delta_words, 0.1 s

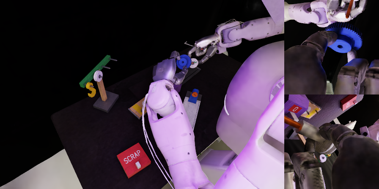R 261 508 665, -37 77 -52, 80 -1 -60, 14, tips -52 -84 193, -47 -103 193, -28 -77 100, -9 -79 93, 10 -87 83. L 158 415 535, 61 39 69, -55 -43 72, 30, tips -49 77 196, -49 117 198, -23 75 103, -3 77 97, 16 85 87. Camera 703, 0 75 66, 100 1 0

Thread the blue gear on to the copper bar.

R right 0 tipaway 0 close 14t500500500l500500500 L right 2 down 2 away 2 tipaway 0 close 29t500500500i500500500
